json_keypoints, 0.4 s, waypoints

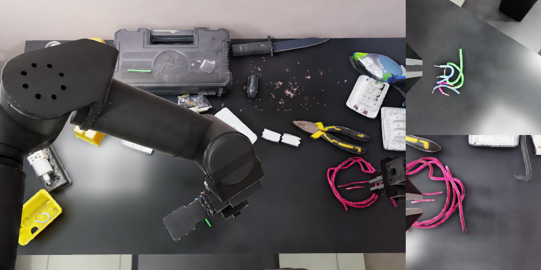R 260 -396 79, -1 -1 -100, -100 -1 1, 11. L 228 -40 78, 0 0 -100, 85 53 0, 8. Camera 150 6 862, 28 0 -96, -1 -100 0
{"right": {"points": [261.2, -395.0, 199.1, 275.3, -395.7, 79.0, 244.1, -396.1, 79.3]}, "left": {"points": [227.8, -40.0, 197.7, 240.1, -32.8, 77.7, 216.0, -47.8, 77.7]}}

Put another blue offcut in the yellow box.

{"right": {"points": [263.7, -393.7, 207.1, 279.8, -393.8, 87.2, 247.6, -394.1, 87.1]}, "left": {"points": [227.8, -40.0, 197.7, 240.0, -32.8, 77.7, 216.0, -47.8, 77.7]}}
